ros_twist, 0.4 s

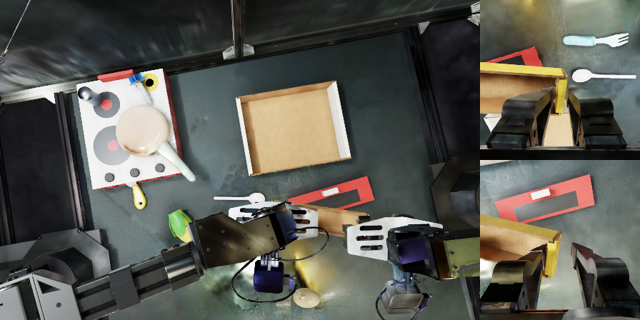R 12 -170 154, 3 -1 -100, -17 -99 0, 24. L 62 -2 118, -4 -14 -99, 20 97 -14, 9. Camera 131 54 767, 7 -2 -100, -19 -98 0

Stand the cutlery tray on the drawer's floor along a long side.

right_twist: {linear: {x: 0.057, y: 0.041, z: -0.008}, angular: {x: 0.13, y: -0.10, z: -0.14}}
right_gripper: {position: 0.017}
left_twist: {linear: {x: -0.057, y: -0.036, z: 0.022}, angular: {x: -0.13, y: 0.03, z: -0.12}}
left_gripper: {position: 0.000}
